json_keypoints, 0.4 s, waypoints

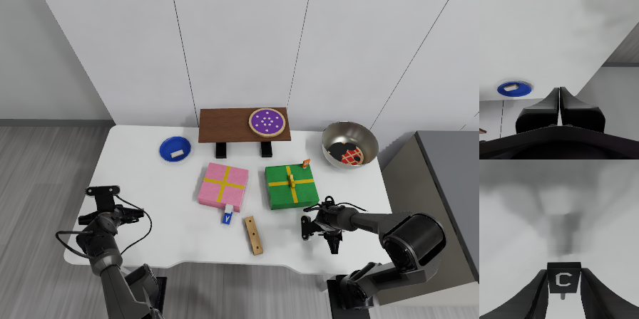R 184 -280 54, 18 -29 -94, 98 -4 20, 25. L 203 393 199, 59 21 -78, -18 98 13, 0. Camera -131 37 982, 54 -1 -84, -1 -100 0
{"right": {"points": [162.3, -245.4, 167.1, 162.2, -278.7, 49.7, 206.0, -280.6, 58.7]}, "left": {"points": [132.0, 366.9, 292.2, 201.3, 402.4, 200.4, 204.9, 382.9, 197.7]}}

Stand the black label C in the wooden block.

{"right": {"points": [148.8, -212.5, 184.0, 191.7, -191.8, 73.4, 209.6, -195.4, 81.5]}, "left": {"points": [132.0, 366.9, 292.1, 201.4, 402.4, 200.3, 204.9, 382.9, 197.5]}}
